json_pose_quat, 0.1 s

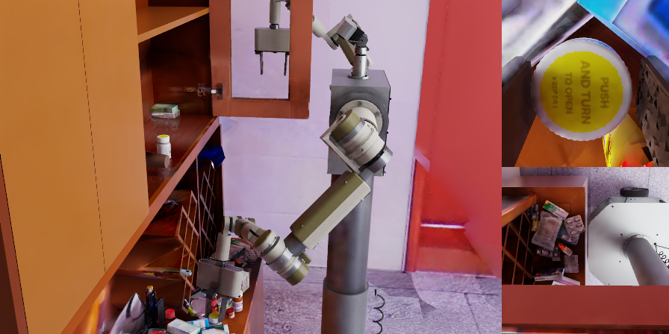R 308 -479 716, 1 -3 -100, -100 0 -1, 84. L 412 242 69, 9 24 -97, 94 -34 0, 42. Camera 81 1768 1139, 13 -93 -34, -99 -14 0
{"right": {"position": [0.308, -0.479, 0.716], "rotation": [0.004, 0.707, -0.707, 0.014], "gripper": 0.084}, "left": {"position": [0.412, 0.242, 0.069], "rotation": [0.074, -0.811, -0.570, -0.108], "gripper": 0.042}}

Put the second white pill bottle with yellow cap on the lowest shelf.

{"left": {"gripper": 0.033}}
